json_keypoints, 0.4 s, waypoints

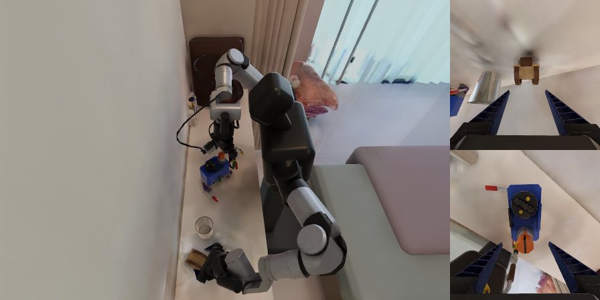R 249 -30 184, 7 6 -100, 63 -78 0, 103. L 331 428 80, 52 -27 -81, 45 89 0, 82. Camera 231 654 1118, 1 -61 -79, -100 -1 0
{"right": {"points": [240.4, -37.4, 303.7, 210.6, 18.2, 184.6, 287.9, -77.5, 184.1]}, "left": {"points": [268.0, 459.4, 177.1, 353.7, 473.1, 79.8, 307.6, 381.9, 80.0]}}

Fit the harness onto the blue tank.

{"right": {"points": [242.8, -33.5, 246.6, 219.0, 13.5, 127.0, 283.6, -67.4, 127.2]}, "left": {"points": [286.2, 448.5, 144.7, 369.6, 457.8, 47.3, 328.0, 375.4, 47.6]}}
